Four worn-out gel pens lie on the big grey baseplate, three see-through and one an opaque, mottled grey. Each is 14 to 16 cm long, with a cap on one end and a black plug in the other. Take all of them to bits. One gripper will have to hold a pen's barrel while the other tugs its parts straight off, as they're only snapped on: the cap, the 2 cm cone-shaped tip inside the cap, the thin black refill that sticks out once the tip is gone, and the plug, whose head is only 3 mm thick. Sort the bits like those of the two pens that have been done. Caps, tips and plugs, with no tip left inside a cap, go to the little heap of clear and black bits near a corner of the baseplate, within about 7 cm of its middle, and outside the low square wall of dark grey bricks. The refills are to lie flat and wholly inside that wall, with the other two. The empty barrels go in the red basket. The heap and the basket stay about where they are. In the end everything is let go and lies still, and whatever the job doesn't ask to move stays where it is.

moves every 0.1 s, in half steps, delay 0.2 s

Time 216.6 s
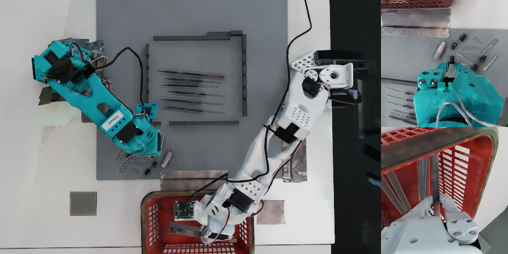C589 R498706198465577446499557582008 L477715241517596476402515491007

R508516492506494498493 L496508496
R508516492504494500493 L496508496
R508516492504494500493 L496508496
R508514490504494500493 L494510498
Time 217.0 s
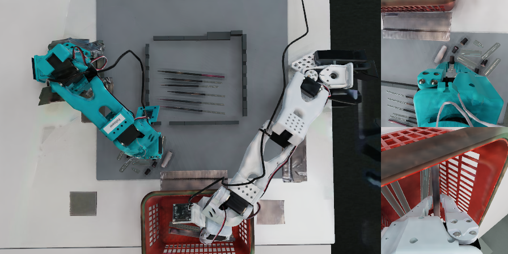C589 R498710198467579449499554584008 L477715240518595475402516491007

R508512492504494500493 L494508498
R510510496504496498514 L494506498500500502514
R510508498504496498512 L496504496500500502510
R510508498504496498508 L496502496500500502507
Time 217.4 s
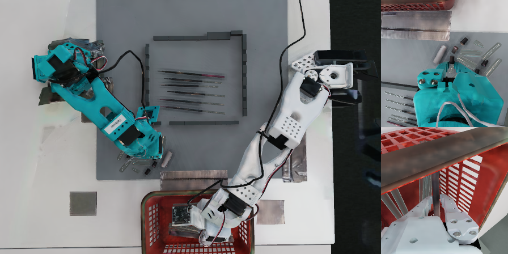C589 R498710197466579448497554584010 L477716240518595475402516491009

R508502496 L496502496
R508500494 L496502498
R508500496 L496500498
R506500498
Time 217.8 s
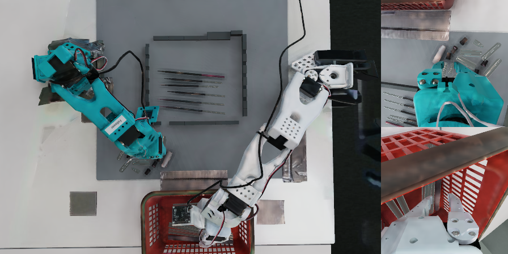C589 R498711197467580449497553585018 L477717240517595476402515491016

hold
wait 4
R502478506496502500500 L500482506500498500500
R506456510490506502500 L502462510
R508434512484508503500 L503462526498490498500
